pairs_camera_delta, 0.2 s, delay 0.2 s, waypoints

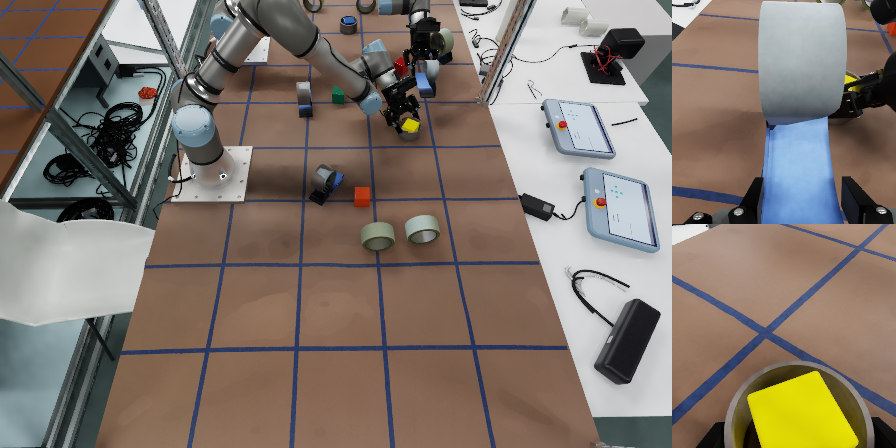R 279 -361 1321, 47 83 29, -78 55 -32, 88. L 330 -575 1358, 4 99 12, -99 6 -11, 54. Camera 989, -1 -50 -86

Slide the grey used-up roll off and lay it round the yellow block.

R: position x=-1 y=-12 z=-23 rotation rx=+0.1 ry=+0.0 rz=+0.2 grip=+1 | L: position x=+0 y=+0 z=+0 rotation rx=-0.1 ry=+0.1 rz=+0.2 grip=-41
